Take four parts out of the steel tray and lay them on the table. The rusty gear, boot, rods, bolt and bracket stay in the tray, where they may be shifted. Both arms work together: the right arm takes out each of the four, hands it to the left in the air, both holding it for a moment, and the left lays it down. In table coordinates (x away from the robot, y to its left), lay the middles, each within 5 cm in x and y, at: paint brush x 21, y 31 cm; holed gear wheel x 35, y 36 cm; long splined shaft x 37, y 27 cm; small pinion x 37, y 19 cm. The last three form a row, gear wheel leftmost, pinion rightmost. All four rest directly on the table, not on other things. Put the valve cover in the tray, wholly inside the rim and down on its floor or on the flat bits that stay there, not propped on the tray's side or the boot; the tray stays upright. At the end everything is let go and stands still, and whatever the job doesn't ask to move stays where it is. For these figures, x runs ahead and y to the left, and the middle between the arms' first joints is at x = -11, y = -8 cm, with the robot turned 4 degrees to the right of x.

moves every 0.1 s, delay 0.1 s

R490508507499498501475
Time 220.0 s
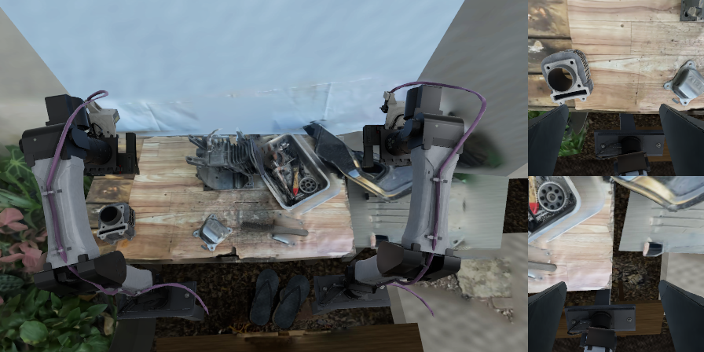C559 R579657356498588548600501503087 L406655348498587549600500504087

R479516515498495503475
R473522520498494504486
R470525520497494505500
R468525519497495505500
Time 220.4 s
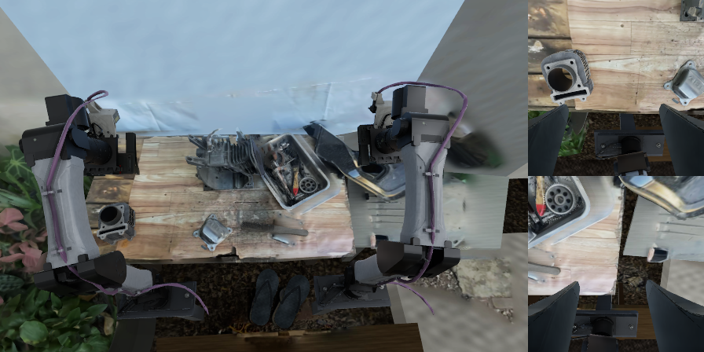C559 R572663361493589546600503510062 L406655348498587549600500504087

R468524518498495505500
R467524518498495506500
R466525517497495506500
R466524517497495506500
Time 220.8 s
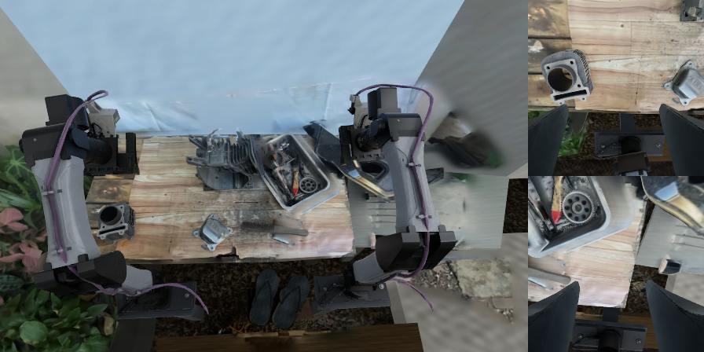C559 R562671368487589544599506516062 L406655348498587549600500504087

R465525517497494506500
R465526517498494506500
R465525515498494506500
R465526514497494506500
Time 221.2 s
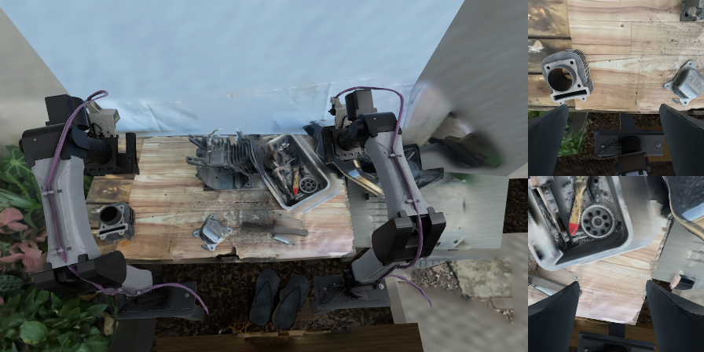C559 R552679374481589541597510523062 L406655348498587549600500504087

R464526515497494506500
R465526515497494506500
R464527514497494506500
R464527513498494507500
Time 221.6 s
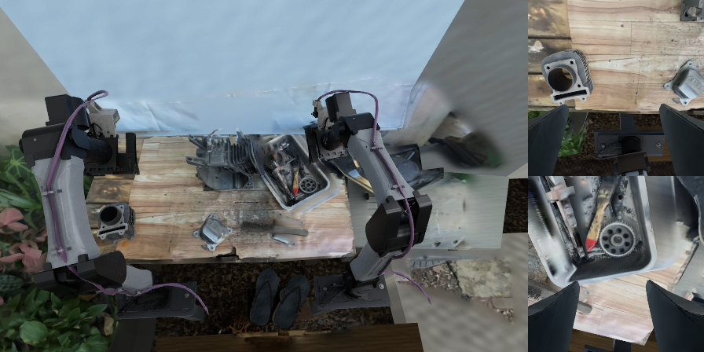C559 R542687379476589539595513529062 L406655348498587549600500504087

R465526512498494506500
R464526511497494506500
R463527513497494506500
R464526513498494506500
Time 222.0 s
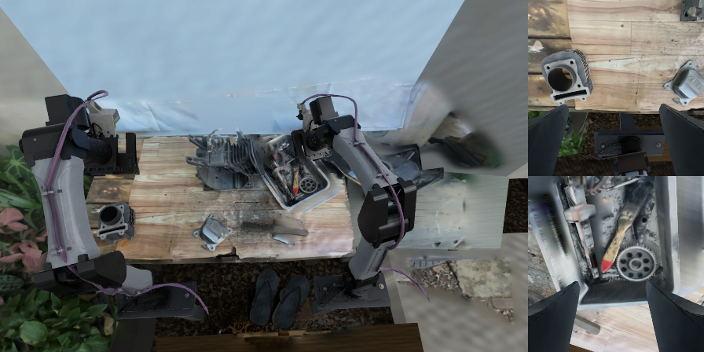C559 R531696384470588536592517535062 L406655348498587549600500504087

R466525512499494506500
R469522511499494506500
R472520508499495506500
R476518507499496505500
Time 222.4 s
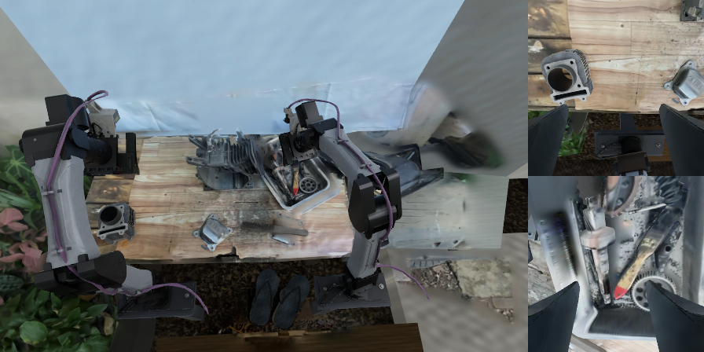C559 R523705388465587534589520540062 L406655348498587549600500504087

R482510504499497504500
R486510501499498503500
R488510501499498503500
R489511500499498503500
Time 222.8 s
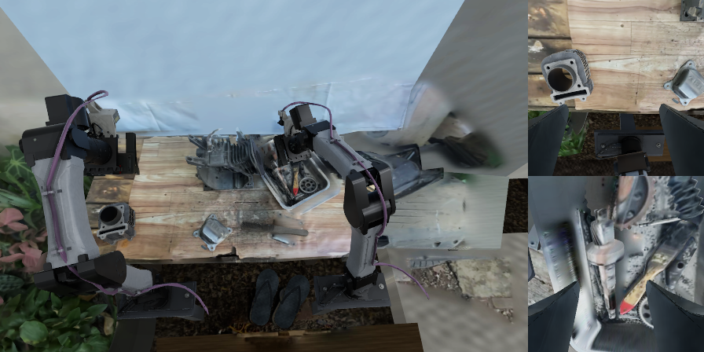C559 R519708390463586534588521542062 L406655348498587549600500504087

R491514498498498503500
R491515497498498503500
R491514497498498502500
R491513497498498502500
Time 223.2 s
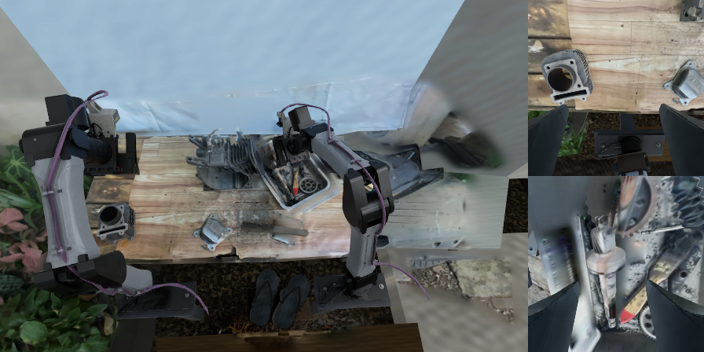C559 R519711390462586534588522542062 L406655348498587549600500504087

R491512497498499502500
R493509497498499502500
R494507497498499502500
R494505497498499502500
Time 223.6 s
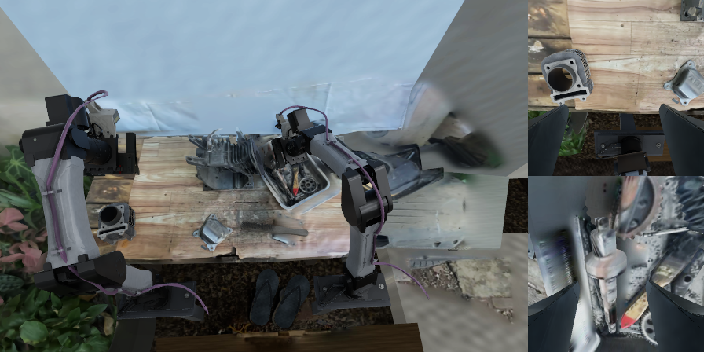C559 R518713390462586534588522543062 L406655348498587549600500504087

R494505497498499502500
R494505497498499502500
R494504497498499502500
R494504498
R496502498
R498501499
